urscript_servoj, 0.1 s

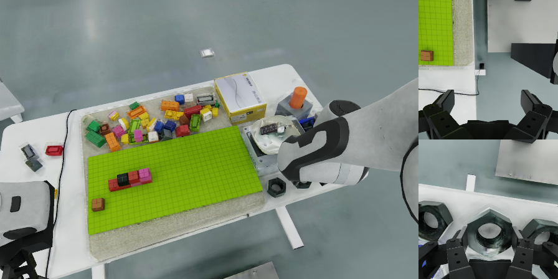R joints -3 15 -13 -146 7 161 102, 433 -388 50, 0 -2 -100, -18 98 -2, 52. L joints 0 -40 1 -155 0 113 44, 325 254 303, -3 -1 -100, -100 -2 3, 85. Camera 150 0 809, 54 -15 -82, -27 -96 0
servoj([-0.0531, 0.2588, -0.2323, -2.5499, 0.1274, 2.8047, 1.7848]) # right
rq_move(99) # right
servoj([-0.0084, -0.6961, 0.0169, -2.6966, 0.0026, 1.9713, 0.7746]) # left
rq_move(0) # left

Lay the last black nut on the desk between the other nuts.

servoj([-0.1017, 0.3163, -0.1863, -2.5182, 0.1947, 2.8254, 1.7219]) # right
rq_move(220) # right
